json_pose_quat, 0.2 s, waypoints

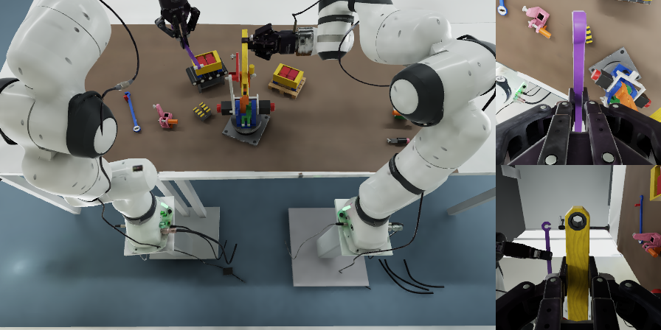R 476 33 295, -2 100 -1, 0 -1 -100, 23. L 393 214 372, -18 -5 -98, 52 -85 -5, 10. Camera -294 6 982, 42 2 -91, 1 -100 -2
{"right": {"position": [0.476, 0.033, 0.295], "rotation": [0.704, -0.710, -0.005, 0.006], "gripper": 0.023}, "left": {"position": [0.393, 0.214, 0.372], "rotation": [0.001, -0.958, -0.270, 0.092], "gripper": 0.010}}

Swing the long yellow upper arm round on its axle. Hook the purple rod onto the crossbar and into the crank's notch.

{"right": {"position": [0.480, 0.033, 0.295], "rotation": [0.706, -0.708, -0.004, 0.009], "gripper": 0.000}, "left": {"position": [0.361, 0.181, 0.380], "rotation": [-0.010, -0.971, -0.219, 0.099], "gripper": 0.000}}
